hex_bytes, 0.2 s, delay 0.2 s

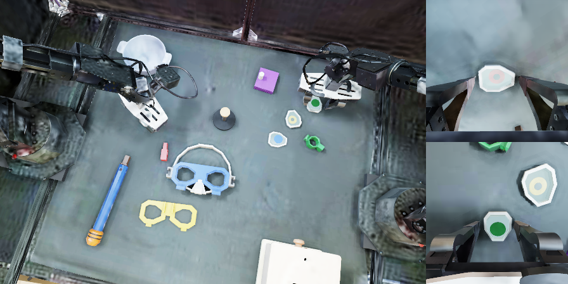R 296 710 309, 1 100 -1, -97 1 23, 49. L -175 711 262, 0 100 0, 70 0 -71, 60. Camera 727, 1 96 27, 100 -1 0

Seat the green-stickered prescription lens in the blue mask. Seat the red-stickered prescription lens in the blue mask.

800800800800800800FFF8008008007EC814802E3D
